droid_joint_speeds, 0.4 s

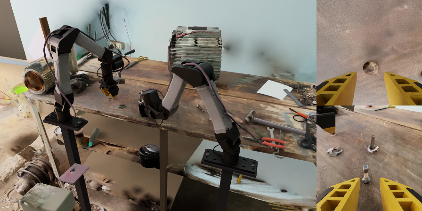R joints 75 122 52 43 32 12, 209 56 40, 70 60 -38, 66 -75 3, 28. L joints -21 98 57 -48 0 0, 271 300 29, 3 0 -100, -35 -94 -1, 40. Camera -809 -422 735, 79 32 -52, 37 -93 -1

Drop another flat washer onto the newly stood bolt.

[-0.66, -0.58, -0.69, 0.06, -0.71, -0.29, 0.70, 0.01, 0.07, 0.00, 0.03, 0.01, 0.01, 0.58]
